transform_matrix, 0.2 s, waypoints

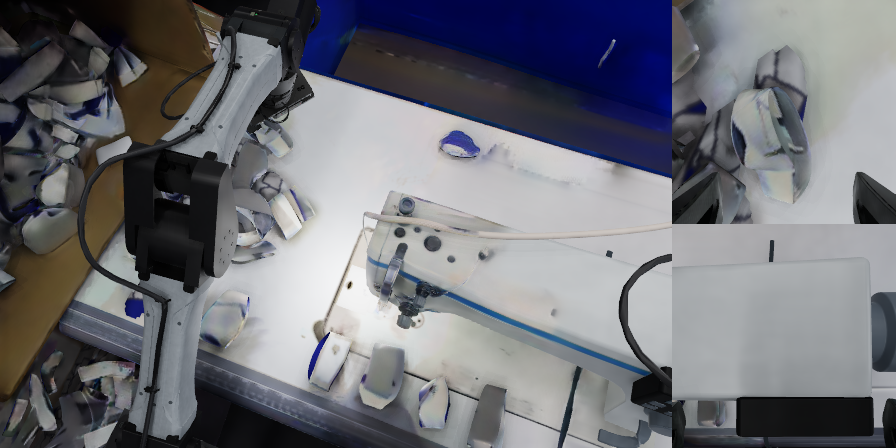R 273 -275 309, 47 0 -89, 1 -100 0, 98. L 516 320 95, 23 27 -93, 82 -57 4, 66. Camera 46 27 812, 40 15 -90, 36 -93 0
right matrix: 0.885 0.010 0.465 0.273 0.009 -1.000 0.004 -0.275 0.465 0.001 -0.885 0.309; gripper: 0.098
left matrix: 0.521 0.821 0.233 0.516 0.776 -0.569 0.271 0.320 0.356 0.040 -0.934 0.095; gripper: 0.066

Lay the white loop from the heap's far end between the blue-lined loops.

right matrix: 0.885 0.010 0.466 0.273 0.009 -1.000 0.004 -0.275 0.466 0.001 -0.885 0.309
left matrix: 0.505 0.843 0.184 0.513 0.782 -0.537 0.317 0.331 0.366 -0.017 -0.930 0.081; gripper: 0.065
